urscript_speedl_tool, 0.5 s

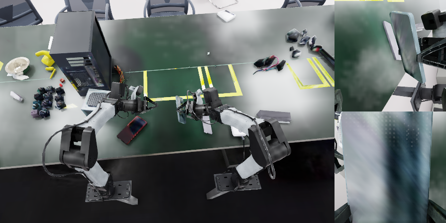R 64 813 470, -81 53 24, 56 82 8, 69. L -94 776 476, 87 46 19, 50 -82 -27, 97. Camera 946, -1 86 50, 100 2 0

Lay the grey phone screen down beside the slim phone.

speedl(in_tool([-0.009, 0.083, 0.013, -0.96, -0.03, -0.20]), a=5) # right
rq_move(181) # right
speedl(in_tool([-0.041, -0.064, -0.036, 0.83, -0.39, 0.57]), a=5) # left
rq_move(0) # left
